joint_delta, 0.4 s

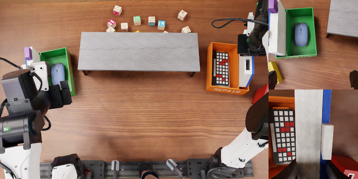R joints -13 109 98 -67 12 -7, 394 -377 173, 17 -25 -95, -14 -96 23, 32. L joints 9 52 60 -58 2 2, 246 289 253, 63 7 -77, 11 -99 0, 93. Camera 24 27 902, 31 1 -95, -2 -100 -2

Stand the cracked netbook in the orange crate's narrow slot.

R438509490505390449468 L500500500500500500501
